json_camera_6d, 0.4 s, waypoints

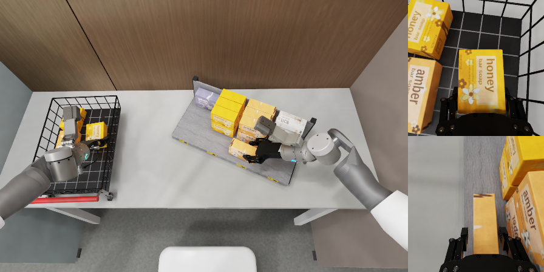R 156 48 856, -61 4 79, 45 -80 39, 48. L -386 16 898, -8 -21 97, 99 -15 5, 63. Camera 879, -3 -45 -89
{"right": {"position": [0.156, 0.048, 0.856], "rotation": [-0.649, -0.596, -0.473, 0.453, -0.802, 0.390], "gripper": 0.048}, "left": {"position": [-0.386, 0.016, 0.898], "rotation": [-0.134, -0.966, -0.223, 0.988, -0.148, 0.047], "gripper": 0.063}}

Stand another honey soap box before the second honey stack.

{"right": {"position": [0.154, 0.036, 0.834], "rotation": [-0.643, -0.597, -0.480, 0.451, -0.801, 0.393], "gripper": 0.050}, "left": {"position": [-0.388, -0.019, 0.833], "rotation": [-0.140, -0.965, -0.222, 0.987, -0.153, 0.043], "gripper": 0.022}}
